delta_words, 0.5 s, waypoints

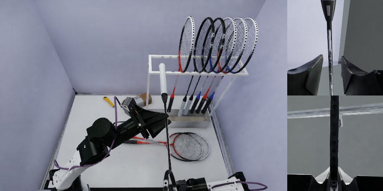R 92 500 51, -27 -83 -49, 95 -30 0, 8. L 76 459 273, 85 -26 46, -32 -95 6, 34. Camera 1129, 1 78 62, 100 -2 0

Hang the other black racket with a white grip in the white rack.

R right 0 tipaway 0 close 8 L left 14 up 2 near 6 tipright 1 open 5
